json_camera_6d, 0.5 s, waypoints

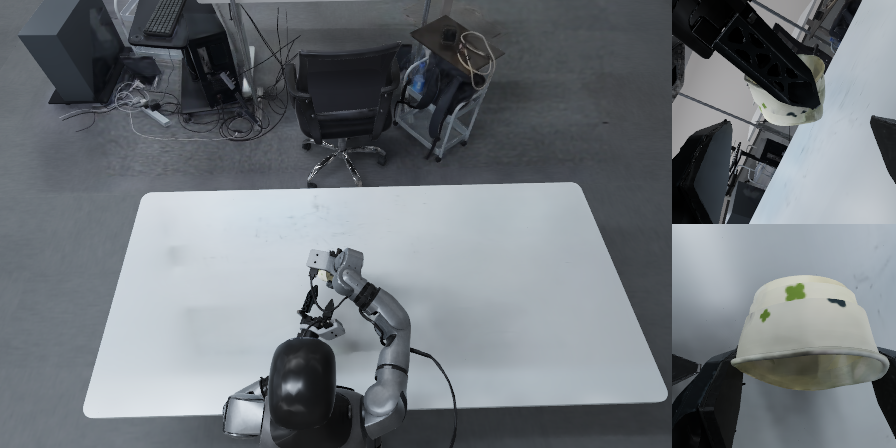R -8 134 1135, -25 25 94, 25 -92 31, 67. L -35 195 1103, 31 -84 45, 48 55 69, 80. Camera 1196, -1 -53 -85
{"right": {"position": [-0.008, 0.134, 1.135], "rotation": [-0.936, -0.313, -0.162, 0.251, -0.915, 0.315], "gripper": 0.067}, "left": {"position": [-0.035, 0.195, 1.103], "rotation": [0.823, -0.007, -0.569, 0.479, 0.547, 0.687], "gripper": 0.080}}

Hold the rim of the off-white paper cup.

{"right": {"position": [-0.009, 0.134, 1.135], "rotation": [-0.936, -0.310, -0.164, 0.249, -0.917, 0.313], "gripper": 0.064}, "left": {"position": [-0.031, 0.162, 1.115], "rotation": [0.813, -0.015, -0.582, 0.493, 0.550, 0.674], "gripper": 0.080}}
